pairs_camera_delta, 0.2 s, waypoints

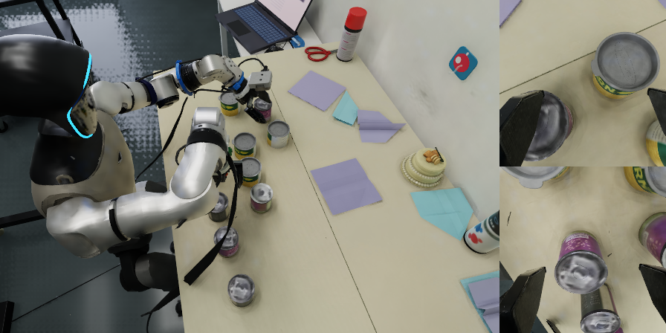R -72 48 725, 1 59 81, 100 -2 0, 79. L 46 -163 876, 67 51 53, -18 81 -56, 79. Camera 724, 0 -55 -83

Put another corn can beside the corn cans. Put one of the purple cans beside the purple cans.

R: position x=-4 y=+10 z=-6 rotation rx=-3.9 ry=+0.0 rz=+1.2 grip=+1 | L: position x=+2 y=+12 z=-13 rotation rx=+0.3 ry=+1.7 rz=-1.2 grip=+1
